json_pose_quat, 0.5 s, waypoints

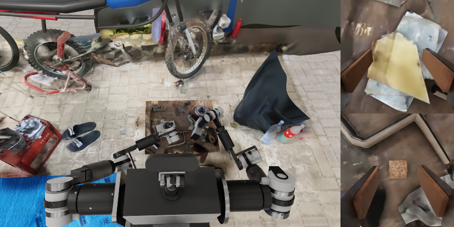R 508 -174 53, 8 22 -97, 93 -36 0, 41. L 588 40 34, 44 15 -88, 31 -95 0, 58. Camera -172 16 1388, 55 -2 -84, -2 -100 1
{"right": {"position": [0.508, -0.174, 0.053], "rotation": [0.069, -0.820, -0.560, -0.098], "gripper": 0.041}, "left": {"position": [0.588, 0.040, 0.034], "rotation": [0.039, -0.959, -0.154, -0.237], "gripper": 0.058}}

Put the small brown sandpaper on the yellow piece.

{"right": {"position": [0.508, -0.174, 0.054], "rotation": [0.068, -0.820, -0.559, -0.099], "gripper": 0.042}, "left": {"position": [0.588, 0.041, 0.041], "rotation": [0.038, -0.959, -0.151, -0.237], "gripper": 0.070}}
